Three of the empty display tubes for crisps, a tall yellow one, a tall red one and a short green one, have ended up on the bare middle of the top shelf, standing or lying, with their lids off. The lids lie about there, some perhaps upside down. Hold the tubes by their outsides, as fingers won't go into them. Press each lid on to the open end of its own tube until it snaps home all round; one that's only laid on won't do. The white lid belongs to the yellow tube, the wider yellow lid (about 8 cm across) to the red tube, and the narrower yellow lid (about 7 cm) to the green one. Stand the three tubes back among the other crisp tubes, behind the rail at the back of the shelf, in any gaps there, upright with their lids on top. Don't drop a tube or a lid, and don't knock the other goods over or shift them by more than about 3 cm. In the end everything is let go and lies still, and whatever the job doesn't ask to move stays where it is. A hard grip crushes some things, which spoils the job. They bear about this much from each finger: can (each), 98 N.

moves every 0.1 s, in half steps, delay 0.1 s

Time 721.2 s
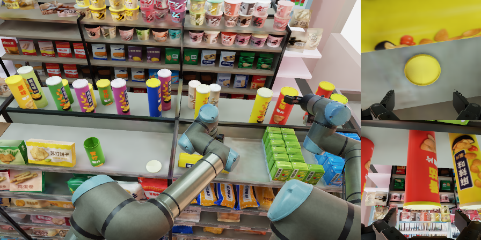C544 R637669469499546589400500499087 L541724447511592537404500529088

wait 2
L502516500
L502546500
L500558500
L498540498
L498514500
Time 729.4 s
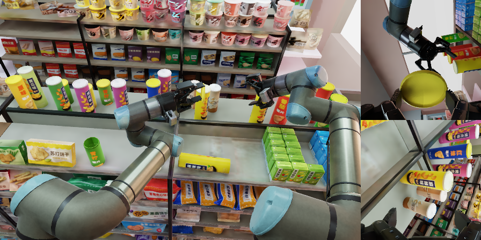C544 R572659458446566553454425547087 L527638435591492542500598520069

R371446429440518549500
R381446428442516543500
R392448431445516537500
R404450434451514532500
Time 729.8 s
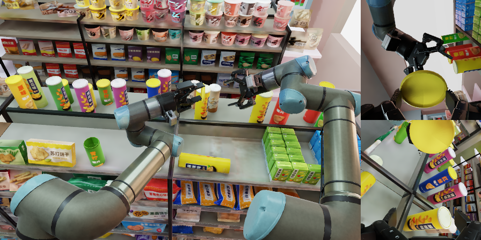C544 R547649443430563533485442580087 L527638435591492542500598520069

R421454443456512526500
R436462453466510521500
R453470466473508514500
R470486479483506510500
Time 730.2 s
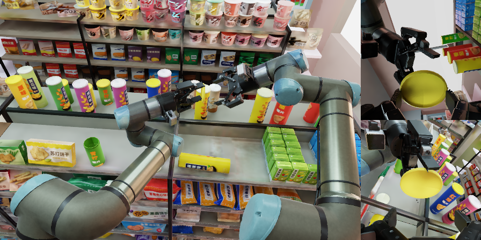C544 R535642435424560524497459591087 L527638435591492542500598520069

R487490489492502505500
R496500498
hold
hold
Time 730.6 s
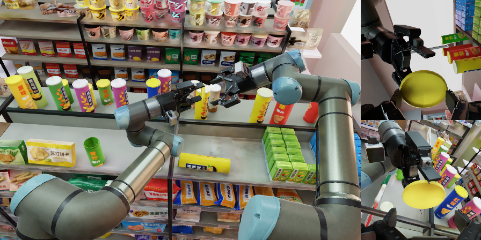C544 R533641433422559522500464593087 L527638435591492542500598520069

hold
R494500501500498498500
R490502499
R488504499
R488506499500498498500
R488500499
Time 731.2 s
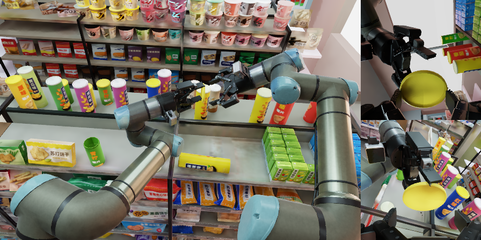C544 R531641433422559522499464593087 L527638435591492542500598520069

R490500499
R494504501500498498500
R494504501
R492504501
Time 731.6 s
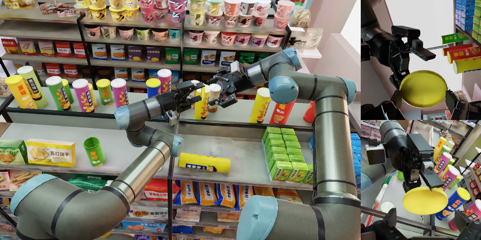C544 R529641432423560521497464593087 L527638435591492542500598520069

R492504503
R494504503
R494504501
R494504501
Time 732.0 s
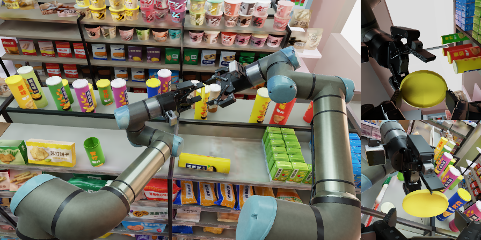C544 R528641432423560521497464593087 L527638435591492542500598520069

R494504501
R494500501
R494500501
R494500501
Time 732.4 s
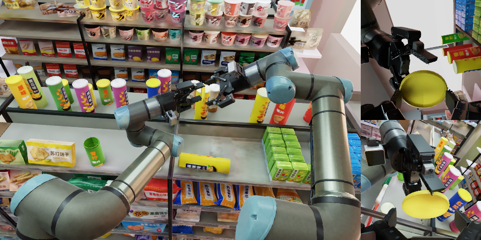C544 R528641433423560521497464593087 L527638435591492542500598520069

R494500501
R494500501
R494502501
hold
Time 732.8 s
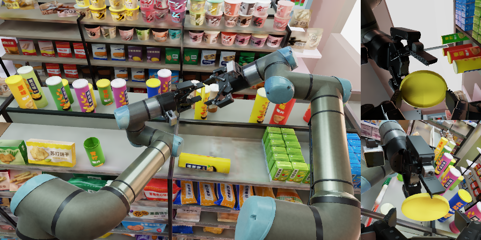C544 R527641433423560521497464593087 L527638435591492542500598520069

hold
hold
hold
R500500500500500500462
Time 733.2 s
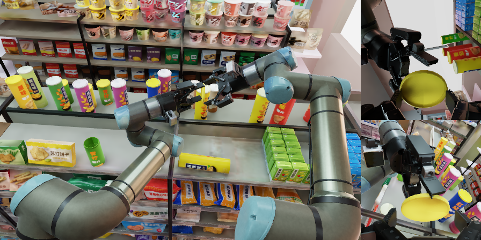C544 R526641433423560521497464593087 L527638435591492542500598520069

R500500500500500500462
R500500500500500500463
R500500500500500500479
R500500500500500500480
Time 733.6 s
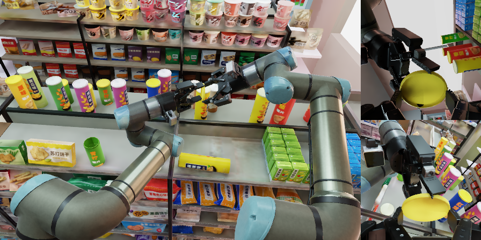C544 R526641433423561521497464593070 L527638435591492542500598520069

R500500500500500500480
R500500500500500500480 L502500498500500500519
L502500498500500500519
L502500498500500500519
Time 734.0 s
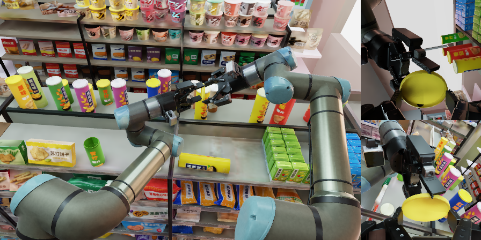C544 R526641433423561521497464593070 L527638435591492542500598520076

L500496500500500500512
hold
hold
hold
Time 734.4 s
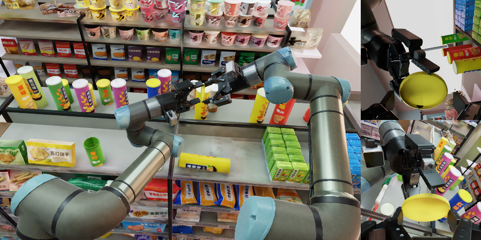C544 R526641433423561521497464593070 L527638435591492541500598520088

hold
L472498500
L424500499
L403500496
L436500498
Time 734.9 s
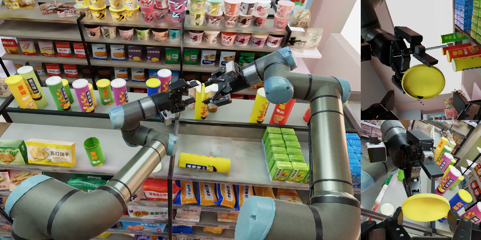C544 R526641433423561521497464593070 L517638435591492542500598520088

L482500498
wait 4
L494498501500498500500
L474492504502490504500
L444484505507482509500
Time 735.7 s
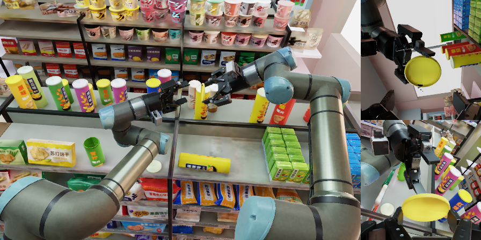C544 R526641433423561521497464593070 L514638434590492542500598520088

L408476506511470515500
L380476500514464521500
L351480491514456527500
L325490475515450537500
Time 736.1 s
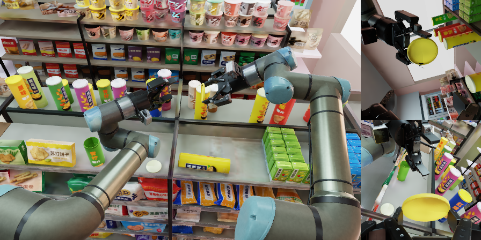C544 R526641433423561521497464593070 L494633435580498560483595526088

L301504455514446543500
L283520432512444551500
L271542409509446557500
L267562384506446564500
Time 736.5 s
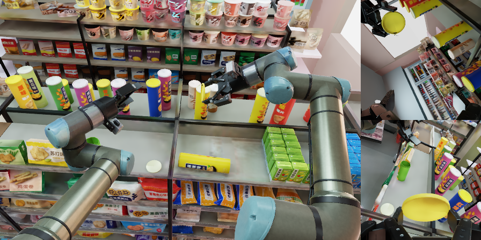C544 R526641433423561521497464593070 L461635426557511582452585522088

L267582362500450566500
L273596341494452569500
L285610330488458569500
L302618322484462568500
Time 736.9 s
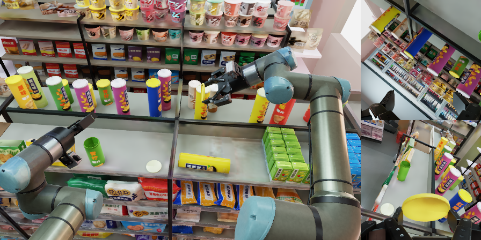C544 R526641433423561521497464593070 L415652396516530594415552498088

L322620323479466564500
L345616331479472558500
L370606349478476550500
L399590372479482540500
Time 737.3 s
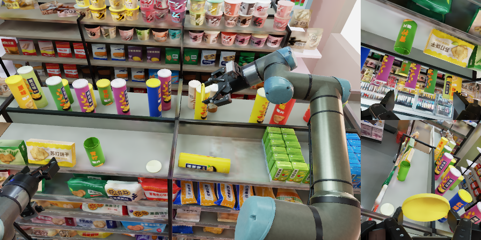C544 R526641433423561521497464593070 L389671369488541591404520478088

L427568404482486530500
L457544440490492519500
L480522476495498508500
L495506494
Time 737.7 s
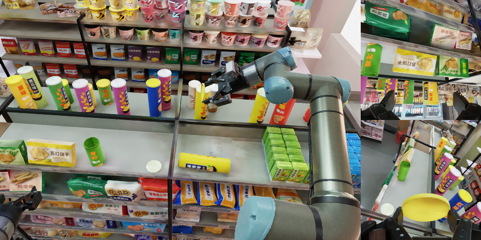C544 R526641433423561521497464593070 L377682353473545585405501470088

hold
hold
hold
hold
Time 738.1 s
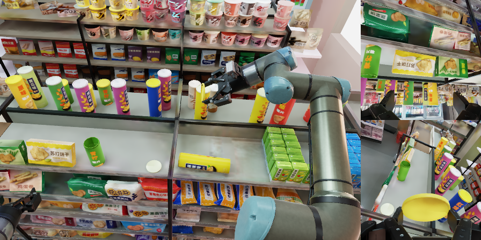C544 R526641433423561521497464593070 L376683353473546585405500470088

R490508501504498496490
R465530509511488487490
R427564516524472472490
R390596528537454459490
R356624535548442448490
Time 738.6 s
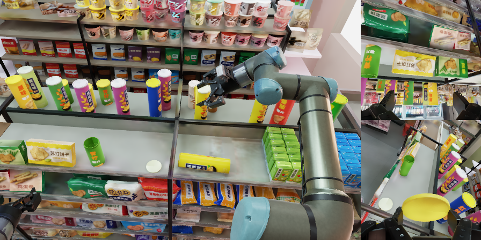C544 R516650435430569518478454586070 L376683353473546585405500470088

R325636539557432441490
R296640538565426434490
R276634531571422434490
R259626519573422433490
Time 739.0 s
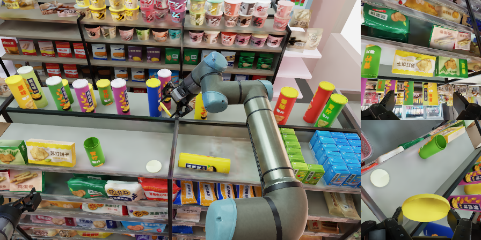C544 R481674442452585522427447543070 L376683353473546585405500470088

R251610502573424437490
R251592481569430442490
R266574462566438448490
R289558448558448455490
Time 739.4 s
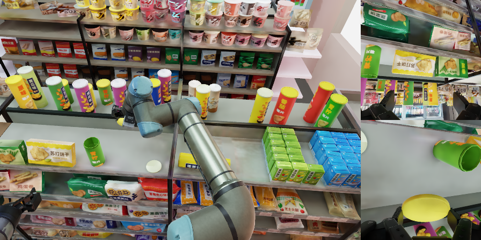C544 R442689440468586541405469491070 L376683353473546585405500470088

R322544441549458462490
R365530447536470471490
R416520463523482482490
R462512483509494493490
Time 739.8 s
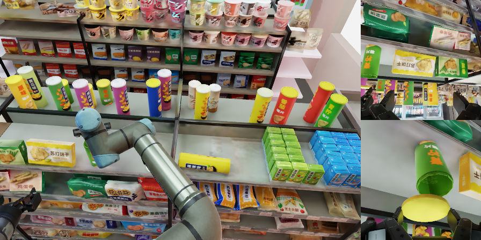C544 R412695431474578558407497462070 L376683353473546585405500470088

R492508495
R500510500
R500508500
R500504500
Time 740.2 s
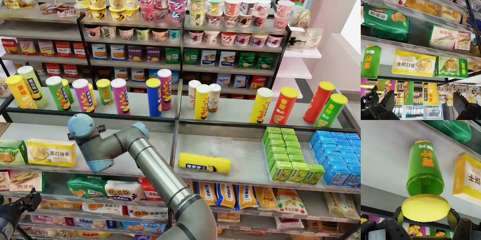C544 R409696430475577559408500461070 L376683353473546585405500470088

R500504500
R500506500
R500504500
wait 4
R500510500
R500516498
R500520496
R500516496
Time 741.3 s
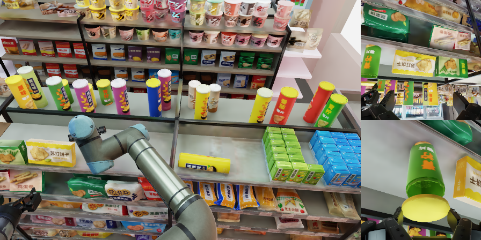C544 R409700429475577559408500461070 L376683353473546585405500470088

R502508496
R502502498
R502502498
R500502498
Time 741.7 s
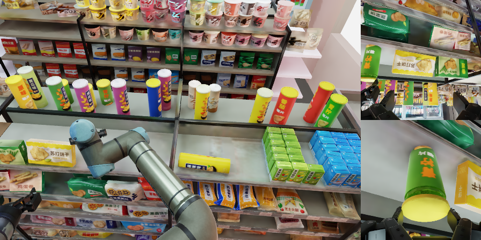C544 R409702429475577559408500461070 L376683353473546585405500470088

R500500498
R500498498
R500498500
R500498500
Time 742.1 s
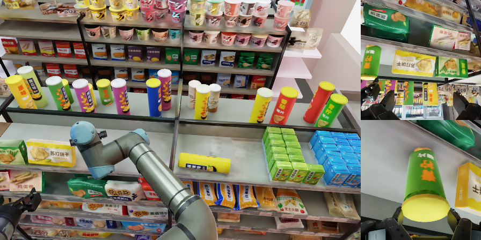C544 R409704429475577559408500461070 L376683353473546585405500470088

R500496500
R500500500
R500500500
R500498500
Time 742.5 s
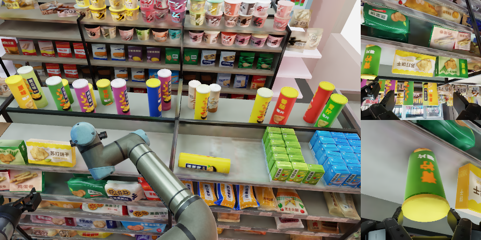C544 R409705429475577559408500461070 L376683353473546585405500470088

R500500500
R500500500
R500502500
R500504500
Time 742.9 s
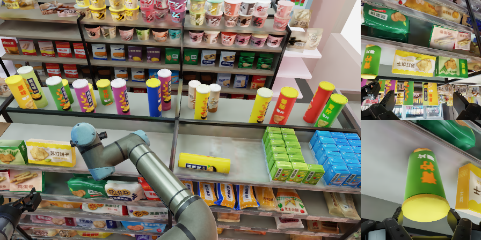C544 R409705429475577559408500461070 L376683353473546585405500470088

R502504500
R502506498
R502508498
R500506500
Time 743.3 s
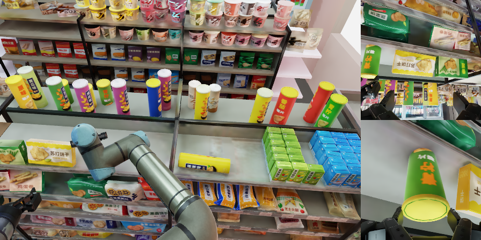C544 R409706429475576559408500461070 L376683353473546585405500470088

R500506500
R500504500
R502504498
R502504498
R500504500
R500504500
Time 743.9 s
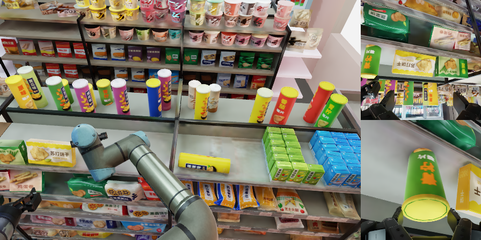C544 R409706429475576560408500461070 L376683353473546585405500470088

R500504500
R502506500
R500504498
R502504498
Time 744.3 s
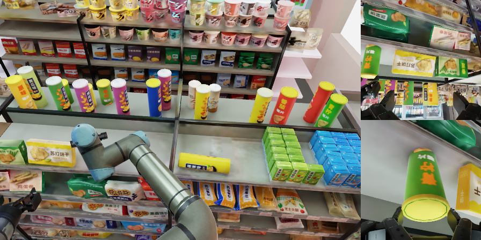C544 R409706429475576560408500461070 L376683353473546585405500470088

R502504498
R502504498
R500504500
R500504500
R500504500500500500518
R500504500500500500518
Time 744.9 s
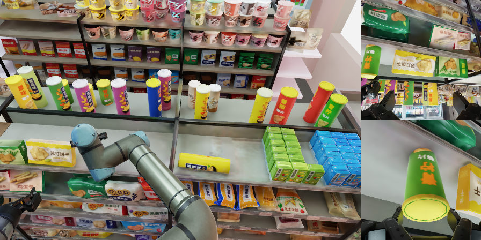C544 R409706429475576559408500461070 L376683353473546585405500470088

R500502500500500500518
R500498498498500500512
R500508500502500502500
R500520498506500501500
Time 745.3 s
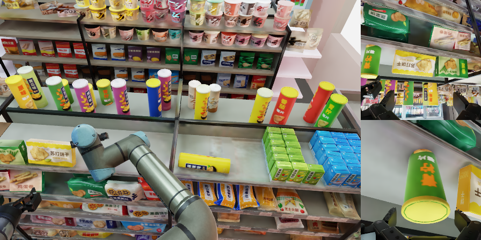C544 R409707429475577559408500461087 L376683353473546585405500470088

R502528500510500503500
R502520498510500503500
R502520498508498503500
R502518498506498503500
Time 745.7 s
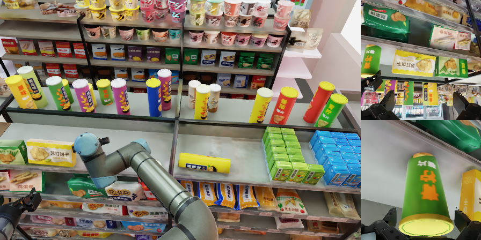C544 R409713428473573563408500461087 L376683353473546585405500470088

R500514498506500503500
R500510500506500503500
R502508502
R500508500
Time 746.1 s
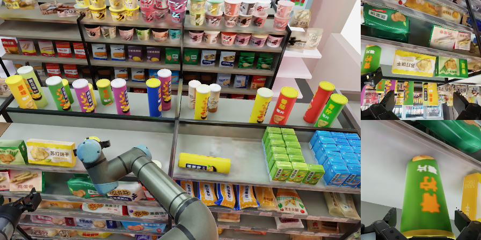C544 R409716428472570566408500461087 L376683353473546585405500470088

hold
R500500500500500500462
R500498500500500500462
R500498500500500500463
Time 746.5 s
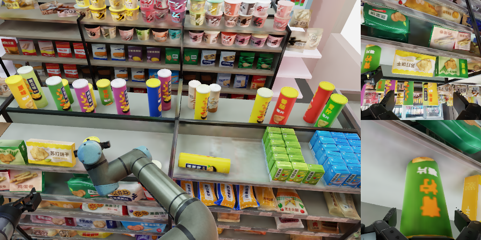C544 R409716428472570566408500460079 L376683353473546585405500470088

R500498500500500500479
R500498500500500500482
R500498500500500500482
R500486500500500500482
R500474500
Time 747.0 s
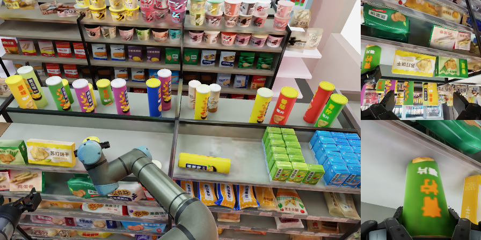C544 R409716428472570565408500460068 L376683353473546585405500470088

R500464500
R500458502
R500464500
R502476500
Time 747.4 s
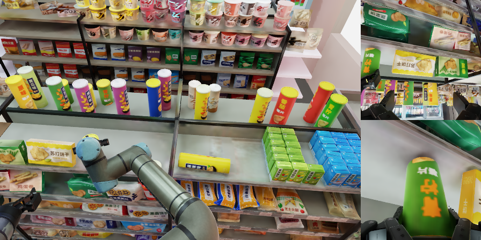C544 R409711428472570565408500460068 L376683353473546585405500470088

R502488500
R500492500
R500496500
R500496500
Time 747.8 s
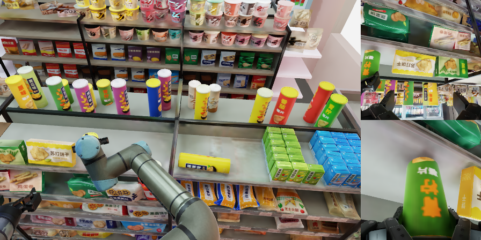C544 R409709428472570565408500460068 L376683353473546585405500470088

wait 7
R533484515500504500490
R619446554500514500490
R741396594500528500490
R697416573500524500490
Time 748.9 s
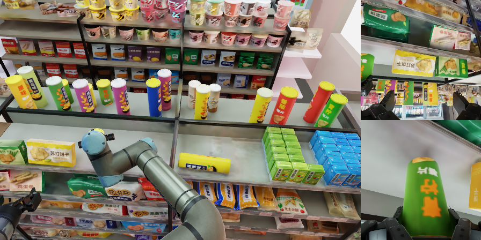C544 R422704434475570567406500465068 L376683353473546585405500470088

R753400566500530500490
R811390549500536500490
R785402542500532500490
R772408507500532500490
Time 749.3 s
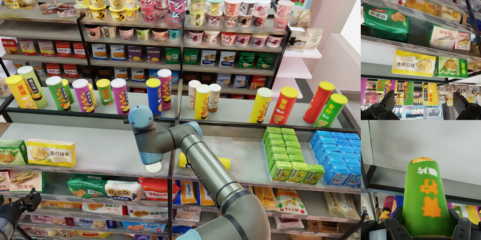C544 R480681446492570571401500488068 L376683353473546585405500470088

R767424481500532500490
R741432481500530500490
R674452469500522500490
R608474475500514500490
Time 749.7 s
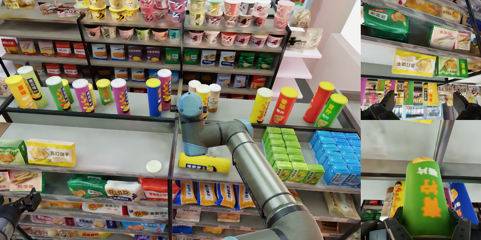C544 R515671444502570572400500503068 L376683353473546585405500470088

R594478478500512500490
R522496494
hold
hold
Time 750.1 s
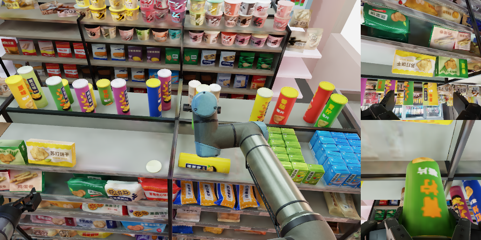C544 R527668441506570572400500509068 L376683353473546585405500470088

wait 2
R512506517
R543514560498506500490
R595526618500512500490
R643544662500518500490
R682564679500520500490
